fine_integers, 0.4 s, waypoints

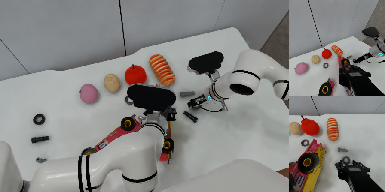R 388 -226 34, 25 1 -97, 1 -100 0, 51. L 367 -77 139, 57 -36 -74, -49 -87 4, 37. Camera 122 48 748, 43 -12 -89, -28 -96 0
38831,-22569,3446,-31106,-114,-4027,5077,36706,-7676,13908,26510,-6739,10124,3695

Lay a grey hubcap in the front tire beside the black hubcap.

39429,-22488,1813,-31113,-161,-4059,5034,39454,-9327,13580,26390,-6783,10032,0
